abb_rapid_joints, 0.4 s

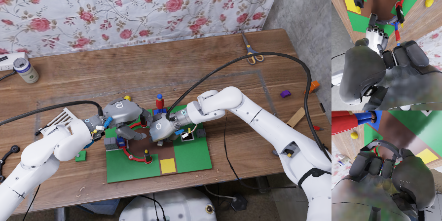R joints -10 -39 -55 -86 -61 60 13, 469 -9 78, 24 -5 -97, -25 -97 -1, 10, tips -63 -155 222, -61 -173 224, -24 -140 128, -9 -151 127, 10 -155 115. L joints 23 69 49 -119 8 -14 -16, 458 44 228, -16 -34 -93, 88 -48 2, 30, tips -68 153 208, -66 192 208, -31 151 116, -11 156 108, 6 158 101. Camera 112 38 1037, 45 -8 -89, -17 -98 0
T_ROB_R: MoveAbsJ [-9.8,-39.2,-55.1,-85.9,-60.8,59.8,12.8], vmax, fine, tool0;
T_ROB_R: g_MoveTo 9.8;
T_ROB_R: Set_thumb [-62.7,-154.9,221.8];
T_ROB_R: Set_index [-60.5,-173.1,223.9];
T_ROB_R: Set_middle [-23.8,-140.1,127.6];
T_ROB_R: Set_ring [-8.9,-151.2,126.9];
T_ROB_R: Set_little [10.0,-154.8,115.2];
T_ROB_L: MoveAbsJ [22.8,69.5,48.5,-119.3,8.5,-14.4,-16.0], vmax, fine, tool0;
T_ROB_L: g_MoveTo 30.1;
T_ROB_L: Set_thumb [-67.5,152.9,207.9];
T_ROB_L: Set_index [-66.3,191.7,208.5];
T_ROB_L: Set_middle [-30.5,151.2,115.5];
T_ROB_L: Set_ring [-10.7,155.9,108.2];
T_ROB_L: Set_little [5.9,158.2,101.2];

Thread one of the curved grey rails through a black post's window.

T_ROB_R: MoveAbsJ [-9.4,-38.6,-55.3,-85.0,-60.4,60.1,13.1], vmax, fine, tool0;
T_ROB_R: g_MoveTo 4.7;
T_ROB_R: Set_index [-60.4,-172.8,223.8];
T_ROB_L: g_MoveTo 32.0;
T_ROB_L: Set_thumb [-67.5,153.0,207.9];
T_ROB_L: Set_index [-66.1,191.3,208.4];
T_ROB_L: Set_ring [-10.8,155.9,108.1];
